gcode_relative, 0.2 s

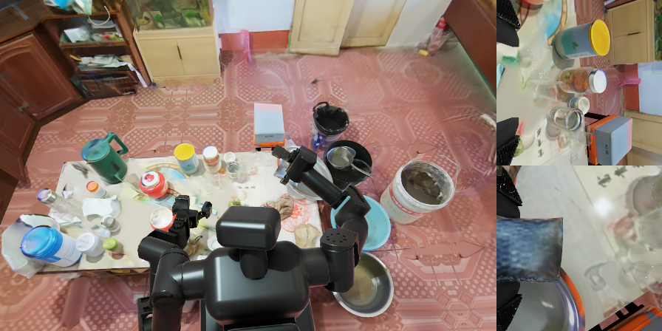R 529 -218 68, 21 17 -96, 83 -55 9, 72. L 368 211 223, 80 -16 -58, -19 -98 1, 82. Camera -123 16 1335, 50 -3 -87, -10 -100 -2

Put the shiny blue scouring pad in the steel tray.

T1 G91 G1 X4.0 Y-22.5 Z-0.6 A-0.1 B0.3 C-4.9 S57.5
